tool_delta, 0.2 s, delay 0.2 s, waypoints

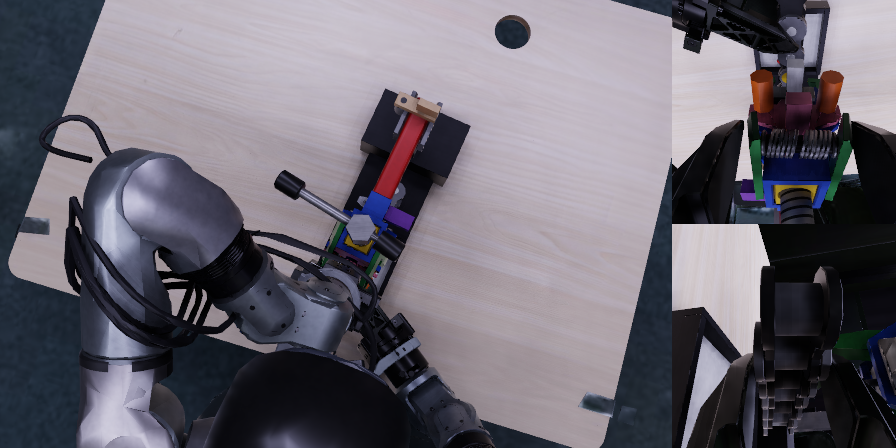R 14 1005 93, -59 9 81, 9 -98 17, 31. L 4 878 87, 11 96 27, -90 -1 44, 55. Camera 1082, 0 99 17, 100 0 0

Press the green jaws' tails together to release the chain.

R551497506498534491469 L500500500500500500526
